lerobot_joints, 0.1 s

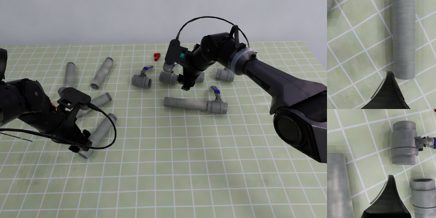R joints 23 141 -124 8 45 -55, 550 -27 80, 51 27 -82, 85 -32 42, 54. L joints -2 89 -54 -10 47 35, 308 263 79, 18 -8 -98, -51 -86 -3, 54. Camera 32 38 551, 62 0 -78, -2 -100 -2
{"right_j1.pos": 22.7, "right_j2.pos": 140.7, "right_j3.pos": -123.8, "right_j4.pos": 7.9, "right_j5.pos": 45.3, "right_j6.pos": -55.0, "right_grip.pos": 54, "left_j1.pos": -2.3, "left_j2.pos": 88.6, "left_j3.pos": -54.2, "left_j4.pos": -10.1, "left_j5.pos": 47.3, "left_j6.pos": 35.1, "left_grip.pos": 54}

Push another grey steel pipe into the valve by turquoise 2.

{"right_j1.pos": 23.2, "right_j2.pos": 144.1, "right_j3.pos": -126.9, "right_j4.pos": 8.7, "right_j5.pos": 44.0, "right_j6.pos": -55.9, "right_grip.pos": 53, "left_j1.pos": -1.0, "left_j2.pos": 89.7, "left_j3.pos": -52.3, "left_j4.pos": -12.4, "left_j5.pos": 44.6, "left_j6.pos": 34.5, "left_grip.pos": 54}
